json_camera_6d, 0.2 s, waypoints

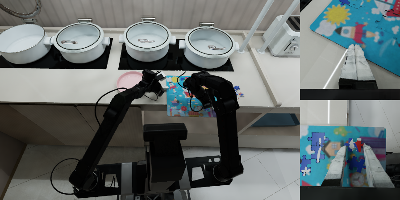R 353 25 909, 66 42 62, -3 84 -54, 32. L 106 -78 999, 76 -6 64, 46 75 -48, 0. Camera 809, 0 -55 -84
{"right": {"position": [0.353, 0.025, 0.909], "rotation": [0.749, -0.341, -0.568, -0.029, 0.840, -0.542], "gripper": 0.032}, "left": {"position": [0.106, -0.078, 0.999], "rotation": [0.451, -0.660, -0.601, 0.462, 0.749, -0.475], "gripper": 0.000}}

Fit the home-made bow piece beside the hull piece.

{"right": {"position": [0.351, 0.029, 0.913], "rotation": [0.749, -0.343, -0.566, -0.025, 0.840, -0.542], "gripper": 0.033}, "left": {"position": [0.106, -0.078, 0.999], "rotation": [0.451, -0.659, -0.602, 0.462, 0.749, -0.475], "gripper": 0.000}}
